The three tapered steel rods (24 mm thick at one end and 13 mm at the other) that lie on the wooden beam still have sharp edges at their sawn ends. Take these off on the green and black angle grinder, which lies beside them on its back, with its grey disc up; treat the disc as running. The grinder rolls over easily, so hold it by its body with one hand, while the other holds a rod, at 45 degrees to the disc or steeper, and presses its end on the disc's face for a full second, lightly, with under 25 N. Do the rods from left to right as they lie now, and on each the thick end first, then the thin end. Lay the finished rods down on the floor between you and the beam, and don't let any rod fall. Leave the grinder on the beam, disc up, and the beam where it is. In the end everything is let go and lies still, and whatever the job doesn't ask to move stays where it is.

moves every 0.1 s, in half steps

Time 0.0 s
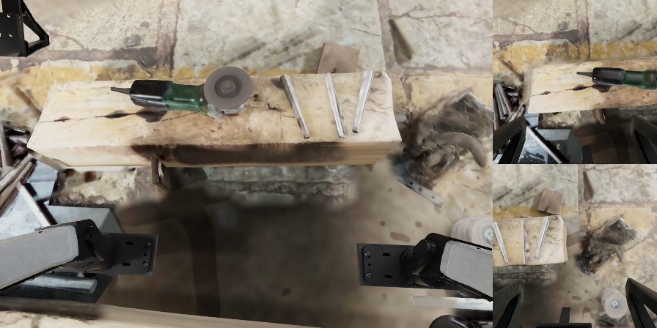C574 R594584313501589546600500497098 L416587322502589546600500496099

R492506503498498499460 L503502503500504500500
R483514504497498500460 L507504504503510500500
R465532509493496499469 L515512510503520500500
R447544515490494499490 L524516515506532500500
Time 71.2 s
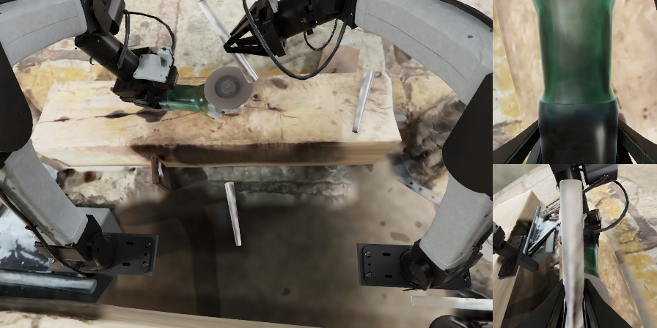C574 R490612337411544490507536593019 L450654337540591491482498402059

R501486498
R498492499
R497498497
R496508499500500500490
R494516498
R493518499
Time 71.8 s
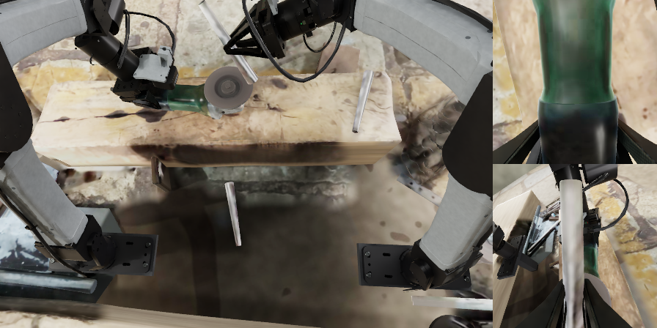C574 R490613337411544490507536593019 L450654337540591491482498402059

R494526500
R497530500
R497532503
R500538503498502496490
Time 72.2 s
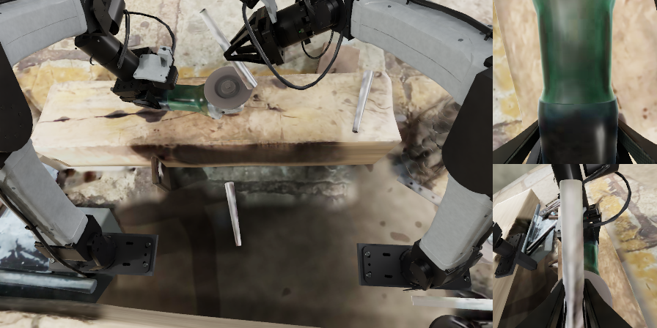C574 R489616337410543490507536593019 L450654337540591491482498402059

R500544503498504493490
R506560502493506486490
R510576501490508481490
R513586501489508477490
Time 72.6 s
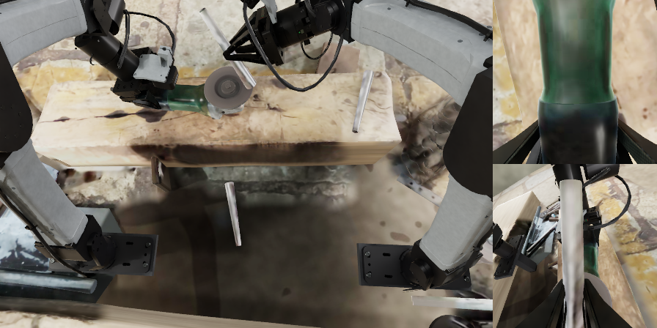C574 R489616337410542490506535593019 L450654337540591491482498402059

R516596500486508474490
R516600500484508473490
R517602499484508473490
R517606499484510470490
R517608499484510470490
R518608497484510470490
R518610497484510470490
R517606499484510470490
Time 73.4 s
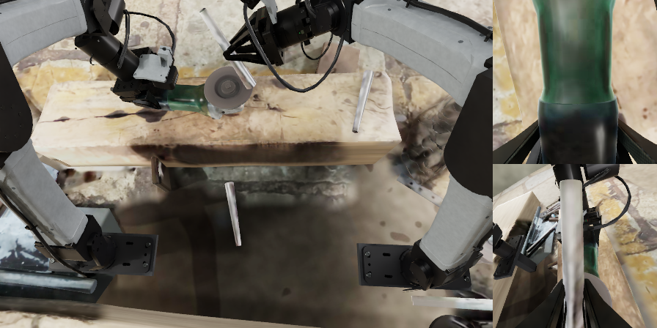C574 R489616337410542491506535593019 L450654337540591491482498402059

R517604499483508471490
R516602500484508473490
R516598500484508473490
R513588501486508474490
R510580501487506478490
R507552501490504484490
R503528503494504489490
R500512503497502492490
R497498503498502496490
R497500503
R499500504
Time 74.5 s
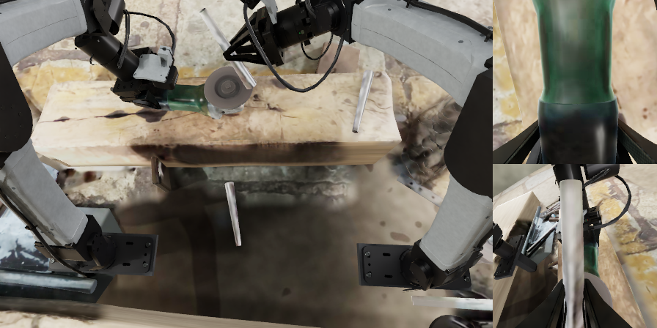C574 R489616336410542490506535593019 L450654337540591491482498402059

R499500504
R496500505
R499500504
R499500504
R499500504
R496500505
R496500505
R498500506
R498500506
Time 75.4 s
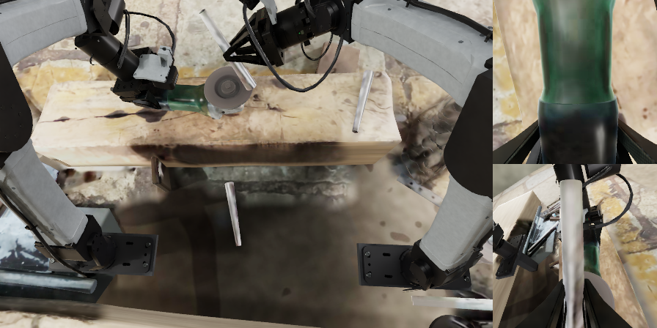C574 R489616336410542490506536593019 L450654337540591491482498402059

R498500509
R498500509
R500478497
R502456486503500497490
R506416466505500497490
R508374448510500498490
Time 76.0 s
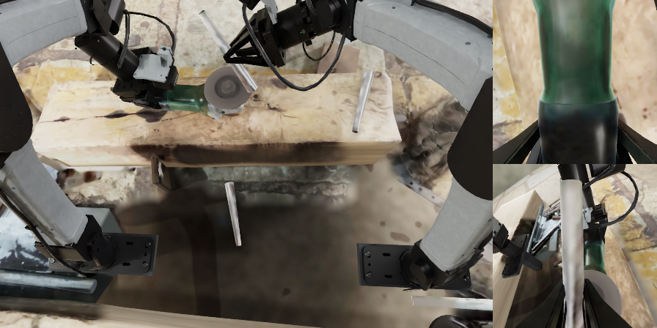C574 R490612333411543488506538592019 L450654337540591491482498402059

R509364447513500501490
R510374455513500501490
R508428475481514494490
R507480492447528488490
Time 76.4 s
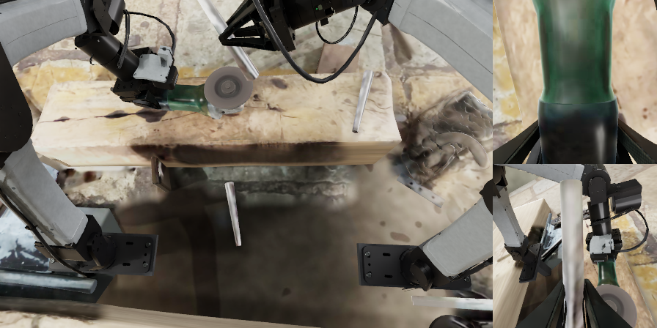C574 R490592326409541490505535593019 L450654337540591491482498402059

R506514502410542482490
R503518505388554479490
R501514508377560480490
R501512511371564480490
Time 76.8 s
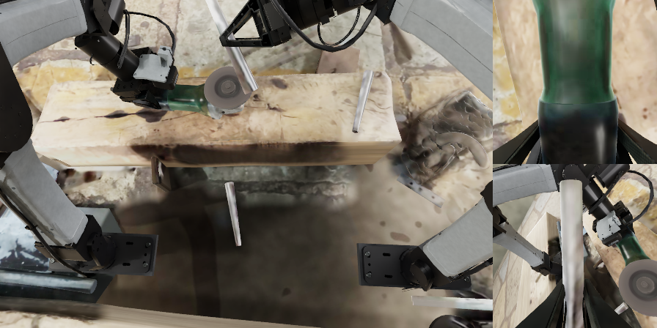C574 R491592324410542489527575561019 L450654337540591491482498402059

R499510513368566480490
R499510513365566481490
R499510513365566481490
R499510513365566481490
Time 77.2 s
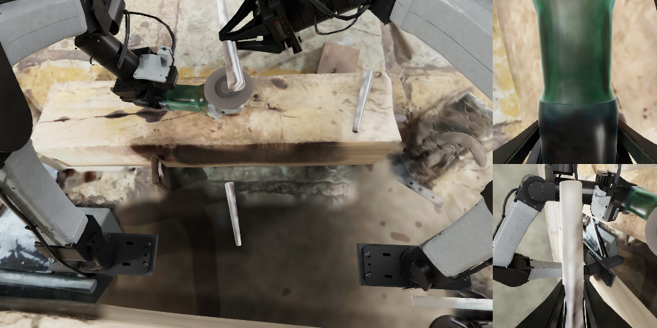C574 R491592324410541489542591494019 L450654337540591491482498402059

R499510513365566481490
R499510513365566481490
R499510513375562481490
R499510513387556483490
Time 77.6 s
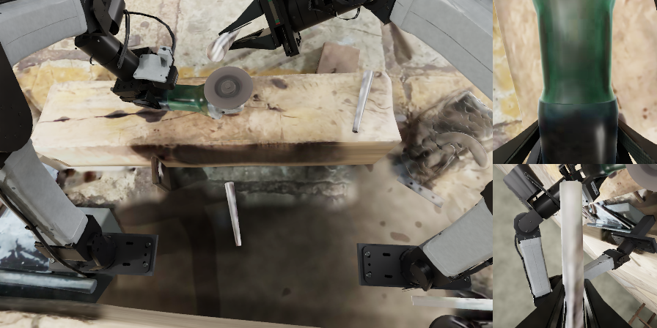C574 R491592324409541489537563432019 L450654337540591491482498402059

R499520513422540485490
R499530513454526489490
R499550513477516493490
R499564513490510494490
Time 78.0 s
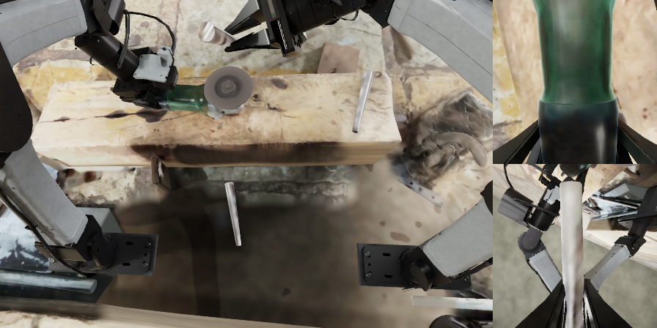C574 R491595324410541488530541414019 L450654337540591491482498402059

R499558513495506496490
R497540516504506498490
R495532517508504499490
R497536516507504498490
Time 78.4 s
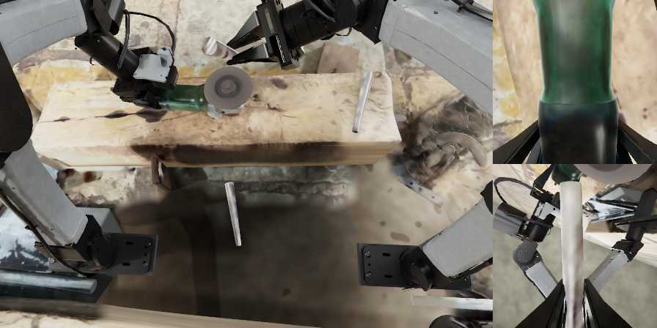C574 R491601324410542488529539413019 L450654337540591491482498402059

R498532514507504498490
R498530514507504498490
R498530514505504497490
R498530514505504497490
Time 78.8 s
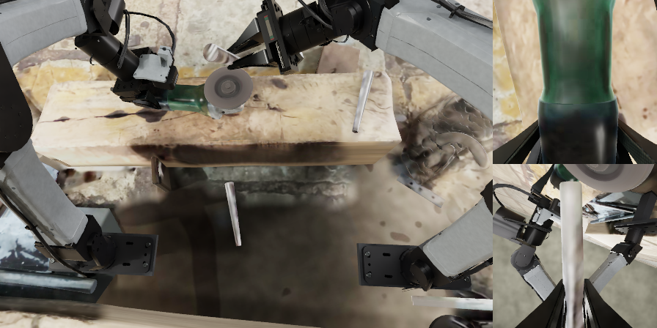C574 R491604324410541488529539413019 L450654337540591491482498402059

R498530514505504497490
R498530514505504497490
R499526513503504497490
R498522514504504495490
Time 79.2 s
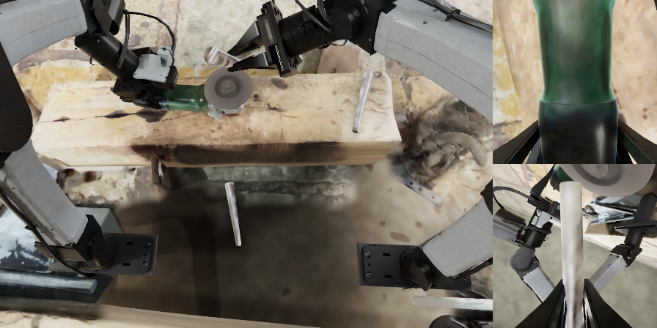C574 R491605324410541489529540413019 L450654337540591491482498402059

R498520514504504495490
R499520513504504495490
R499520513503504497490
R499520513503504497490
R499520513503504497490
R499520513504504495490
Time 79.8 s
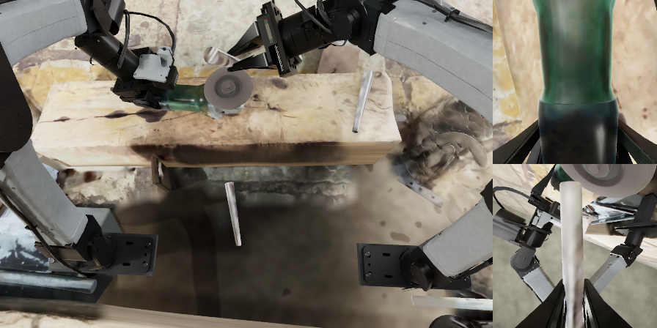C574 R491605324409541489529540413019 L450654337540591491482498402059

R499518513504504495490
R499518513504504495490
R499520513503504497490
R499520513503504497490
R499518513503504497490
R499518510502504494490
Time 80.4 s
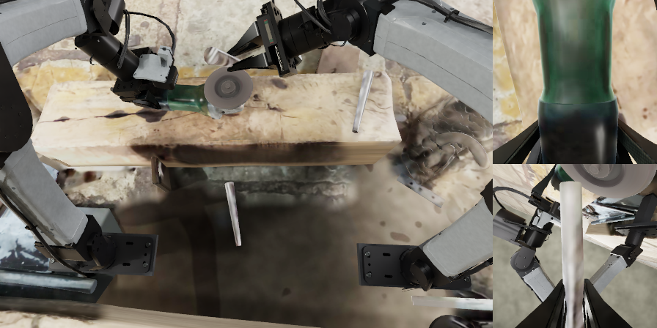C574 R491606324409541489529541413019 L450654337540591491482498402059

R501518511502504494490
R501518511504504495490
R501518511501504496490
R501518511501504496490
R501518511501504496490
R499518510502504494490
R499518510502504494490
R499518510
R499516510
R499516510
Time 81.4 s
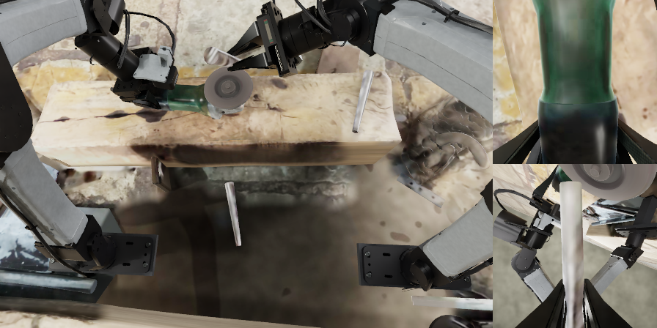C574 R491606325410542490528541413019 L450654337540591491482498402059

R499514507
R499514507
R499514507
R499514507
R499514507
R499514507
R498512506
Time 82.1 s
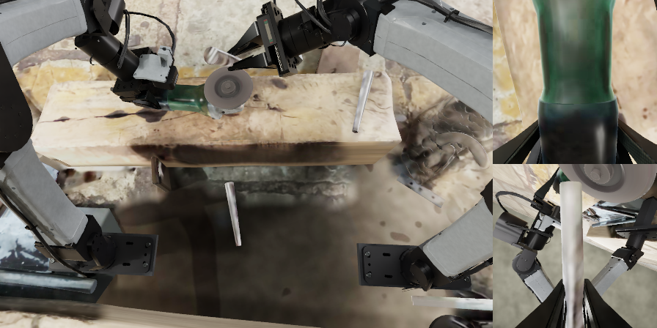C574 R491606325410542491528541413019 L450654337540591491482498402059

R499512504
R499510504
R497508503
R497508503
R497508503
R499506502
R499506502
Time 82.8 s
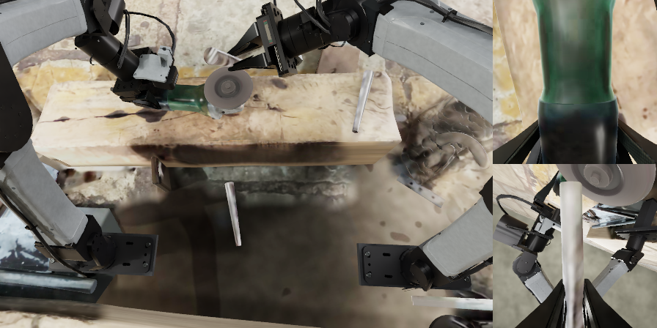C574 R491607325410543491528540413019 L450654337540591491482498402059

R499504502
R499504502
R499504502
R499504502
R499504502
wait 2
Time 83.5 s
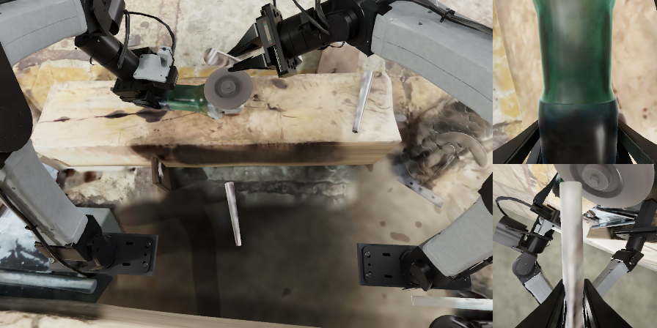C574 R491608325410543491528540413019 L450654337540591491482498402059

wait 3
R500504500
R500510500
R501522498502498501490
R501534496
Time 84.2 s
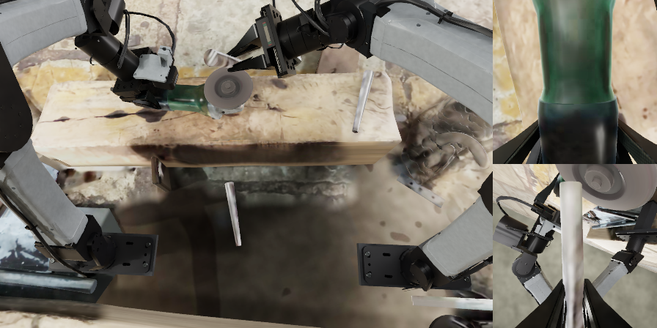C574 R491609326410543491528541414019 L450654337540591491482498402059

R501540496
R501536498
R500530500
R500526500
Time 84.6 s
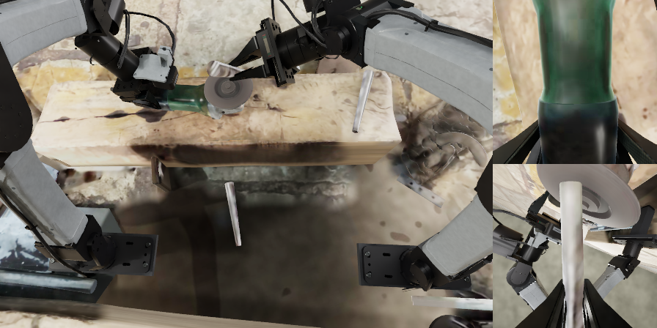C574 R491615325410544491529541413019 L450654337540591491482498402059

R501528498500500500490
R503532497497500497490
R508542494490502494490
R512556489484504488490
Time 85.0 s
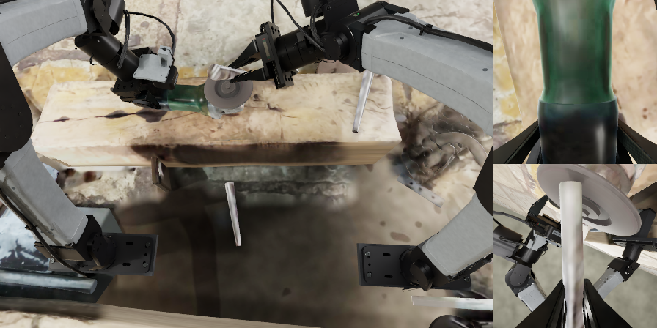C574 R490616326410543491529543414019 L450654337540591491482498402059

R516568485478506483490
R521580482472508478490
R523584480469508475490
R524588479467510474490
R525590477466510473490
R525594477466510473490
R527596476464510471490
R527598476464510471490
R527596476464510471490
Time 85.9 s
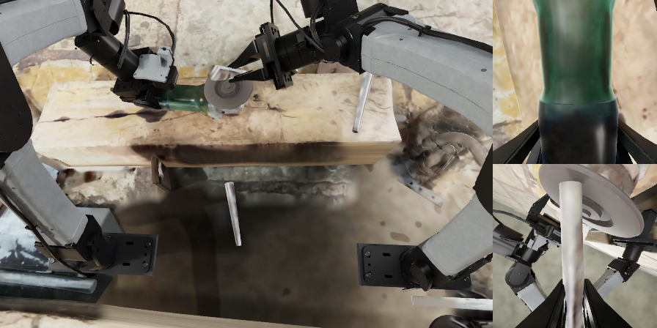C574 R490617326410542492528544415019 L450654337540591491482498402059

R527594476464510471490
R525592477466510473490
R524588479467510474490
R524584479469508475490
R523580480470508476490
R517558483475506480490
R513538488481504486490
R509520489485504490490
R507504492490502494490
R507504492490502494490
R507506492490502494490
R507506492490502494490
R507506492490502494490
R507506492490502494490
R507506492490502494490
R505506494490502494490
R505506494491502495490
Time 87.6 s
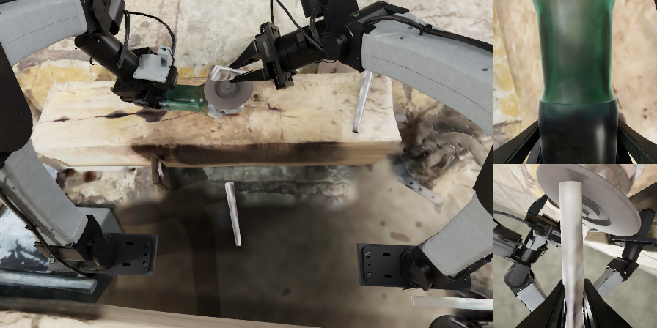C574 R491616325410543491529543414019 L450654337540591491482498402059

R504506495493502496490
R504506495493502496490
R504506495493502496490
R505506497493502496490
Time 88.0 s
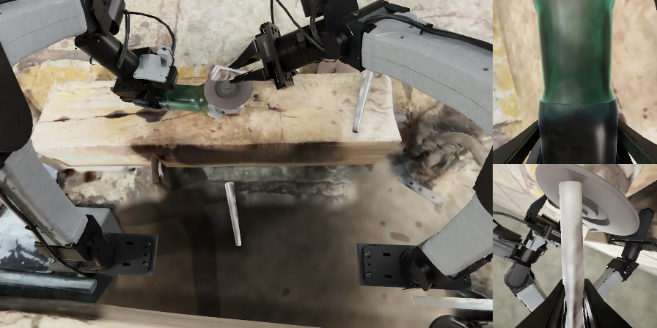C574 R491616325410543491529542414019 L450654337540591491482498402059

R503506497494502498490
R503506497494502498490
R503506497494502498490
R503506497494502498490
R503494497495502496490
R503480497495500496490
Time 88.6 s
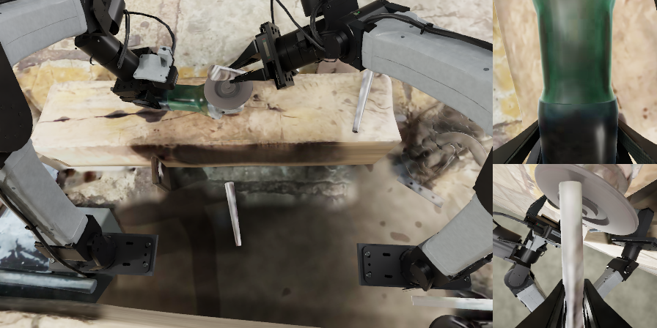C574 R491616325411544491529541414019 L450654337540591491482498402059

R503448497498498493490
R503414497502496494490
R504396490511488494490
R508396475515482492490
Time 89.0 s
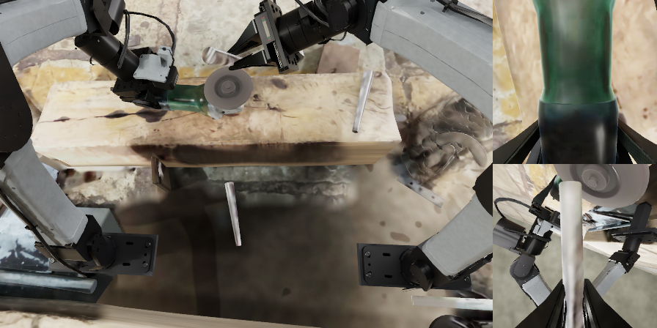C574 R491604325413548490532540414019 L450654337540591491482498402059

R519440448519476485490
R528480426520470477490
R537520413519468472490
R542522407525466474490
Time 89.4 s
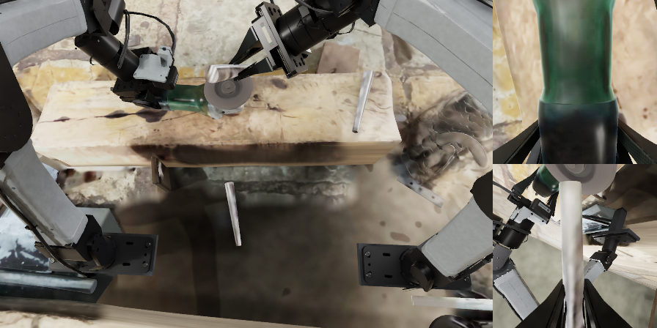C574 R494603316422559481548539421019 L450654337540591491482498402059

R536506423529470483490
R540504421530470484490
R540508421530470484490
R535512430529472485490
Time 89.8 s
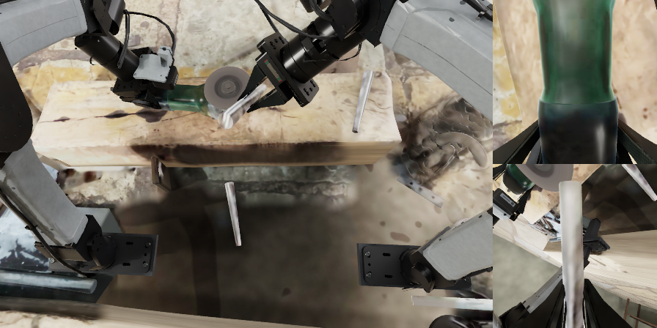C574 R498607304432570477563540434019 L450654337540591491482498402059

R536518428527472484490
R536520428529472483490
R535518435527474484490
R535522435527472481490
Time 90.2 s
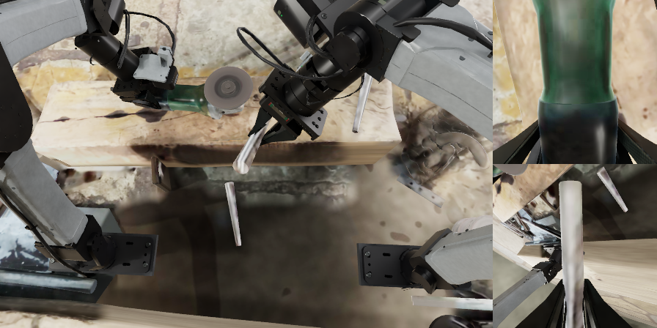C574 R502611292443578475576539447019 L450654337540591491482498402059

R537530437527472481490
R532530448524476484490
R531544455526474483490
R525554466529472483490
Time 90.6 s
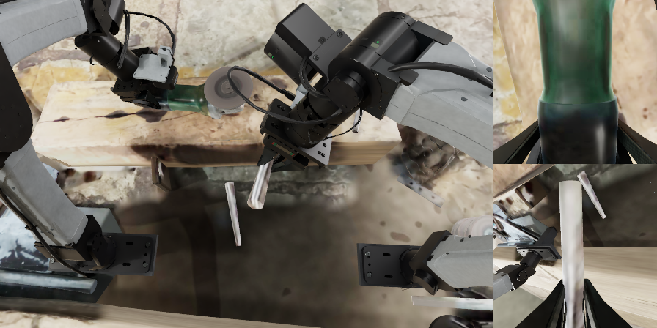C574 R506618283455586476586534462019 L450654337540591491482498402059

R520552475527476484490
R514560483527476484490
R510566495529476485490
R507570501529476485490
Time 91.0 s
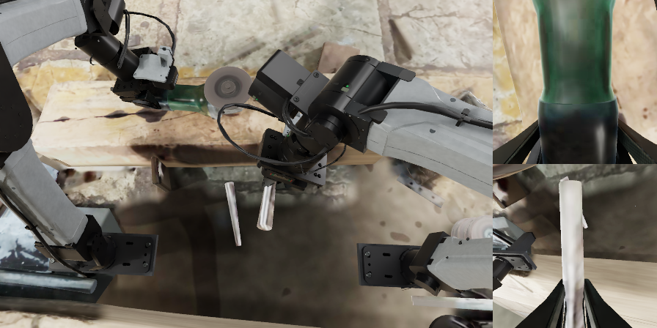C574 R508628278468592479593527476019 L450654337540591491482498402059

R506580502527474484490
R505588504527474481490
R503594505526476480490
R506598502526474480490
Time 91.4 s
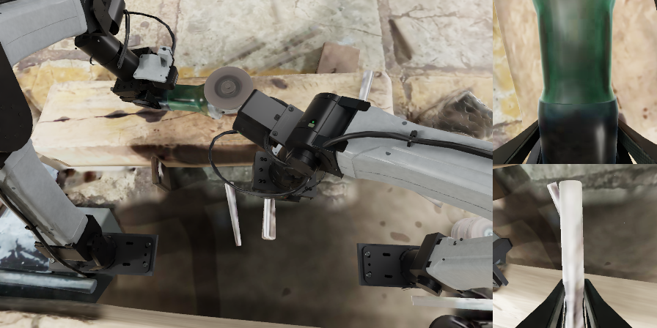C574 R508641275479597484598520491019 L450654337540591491482498402059

R505596504527474478490
R505592507527474481490
R505594507527476481490
R508594509526478483490
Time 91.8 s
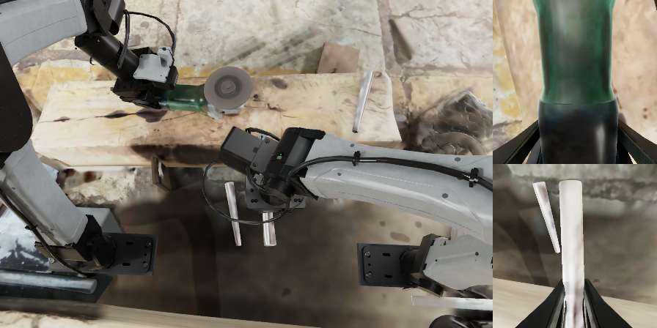C574 R508655273489599491599511505019 L450654337540591491482498402059

R508590509526480483490
R507592514525484487490
R505594518524486491490
R507588519522488496490
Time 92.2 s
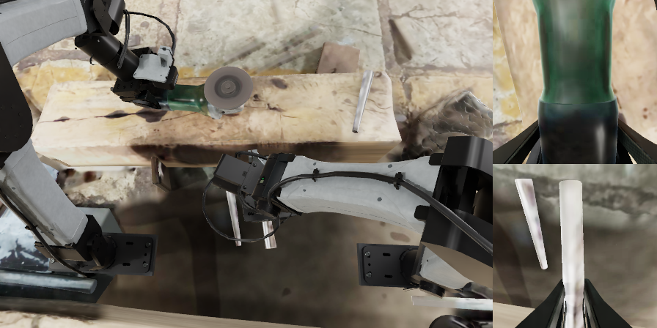C574 R508669272496600498599505514019 L450654337540591491482498402059

R506588521520492499490
R503584521520494502490
R501572523517496502490
R503564518513496501490
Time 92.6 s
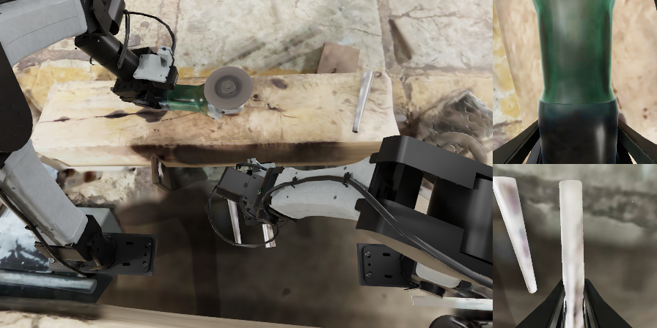C574 R508681273495600502599504516019 L450654337540591491482498402059

R505554515511498499490
R511548512510498498490
R516538509508498497490
R522532506507498492490
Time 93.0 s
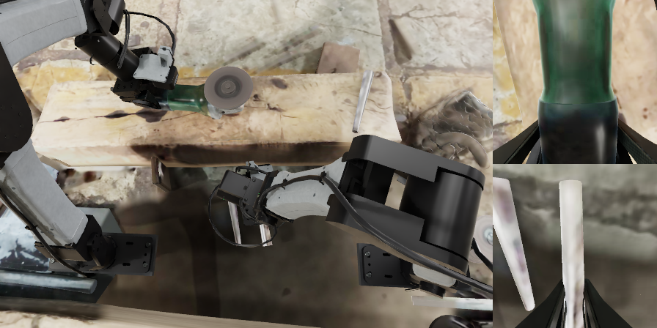C574 R506688274493600503598506516019 L450654337540591491482498402059

R523530504504498490490
R524530503502498489490
R523528501502498489490
R517518505502498491490
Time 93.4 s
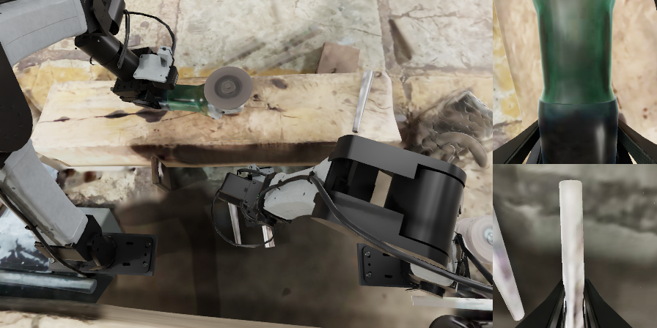C574 R508691273496600502599503516019 L450654337540591491482498402059

R512516505504498493490
R510518504502498494490
R513518503501498493490
R514514502501498493490
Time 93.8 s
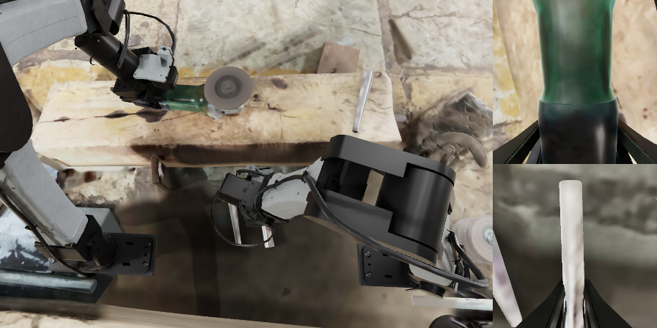C574 R508693273497600501599503516019 L450654337540591491482498402059

R514510502502498494490
R513506503502498494490
R514506505504498493490
R516506503504498493490
R516506503504498493490
